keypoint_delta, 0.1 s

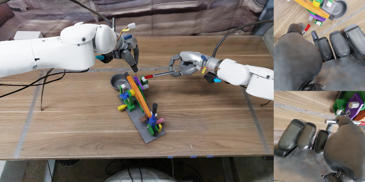R 142 697 580, -59 80 -6, 5 -3 -100, 10, tips -38 -151 233, -37 -171 232, -14 -141 137, 7 -140 130, 21 -146 122. L -7 591 510, 10 97 -23, -6 24 97, 24, tips -58 153 218, -58 185 218, -25 149 131, -6 151 126, 10 156 118. Camera 877, 0 82 57, 100 0 0

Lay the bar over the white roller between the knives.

R505516535504503491506506511t500500500m500500500r500500500l500500500 L500500500499501504500499496t500501500i500499500
